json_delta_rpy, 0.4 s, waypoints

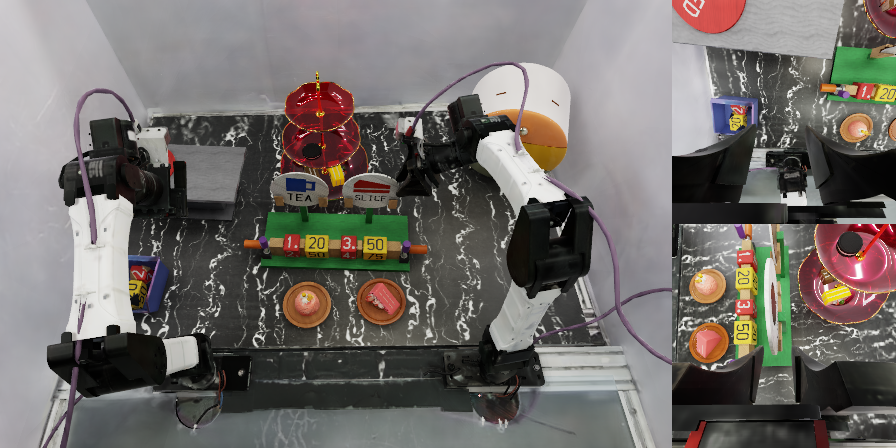R 357 -123 182, 6 85 -52, 100 -9 -4, 36. L 256 338 252, 52 2 -85, 3 -100 0, 61. Camera -189 3 940, 51 1 -86, -1 -100 -2

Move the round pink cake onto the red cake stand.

{"right": {"position": {"x": -36.4, "y": -58.9, "z": 49.1}, "rotation": {"roll": -4.3, "pitch": 4.4, "yaw": -15.8}}, "left": {"position": {"x": -29.8, "y": -95.7, "z": -60.5}, "rotation": {"roll": -1.1, "pitch": -6.9, "yaw": -5.6}, "grip": 0.76}}
